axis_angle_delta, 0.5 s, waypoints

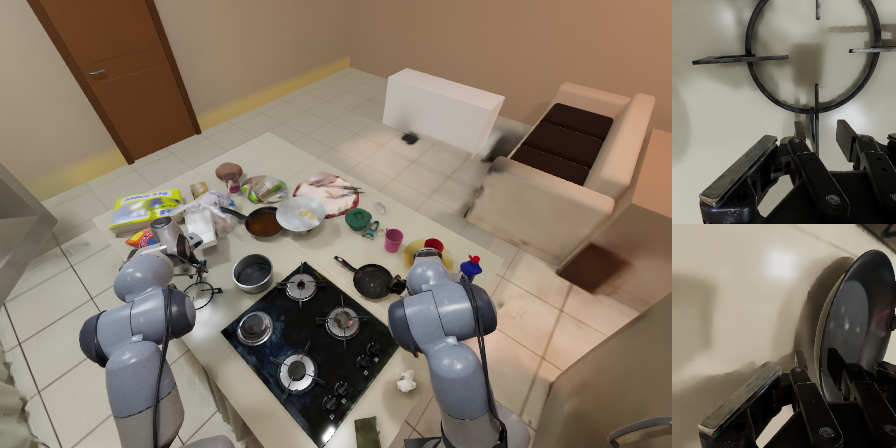R 595 -285 23, 40 55 -73, 42 60 68, 26. L 687 550 60, 2 0 -100, -5 100 0, 35. Camera -42 -4 1139, 68 -4 -73, -6 -100 0

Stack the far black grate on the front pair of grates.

right position: -3.6 -2.7 11.1; rotation: -0.36 0.18 0.92 24.4; gripper: 3.5
left position: -2.3 -7.9 8.0; rotation: -0.13 0.99 -0.06 0.9; gripper: 3.5
